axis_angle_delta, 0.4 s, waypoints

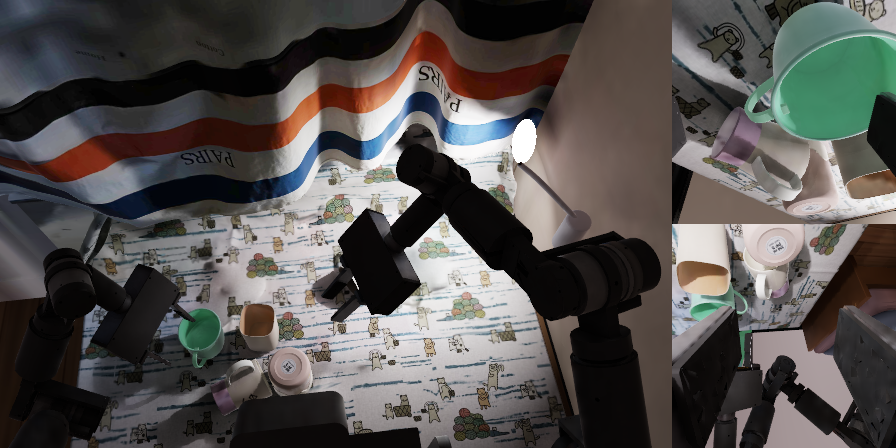R 339 -63 272, -29 63 -72, -96 -23 18, 41. L 362 251 126, -12 -34 -93, 87 -50 7, 86. Camera -46 -44 1233, 49 -3 -87, -11 -99 -2

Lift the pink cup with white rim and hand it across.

right position: 0.0 0.0 0.0; gripper: 4.0
left position: -3.2 -10.7 1.3; rotation: 0.39 0.42 -0.82 4.0; gripper: 8.6
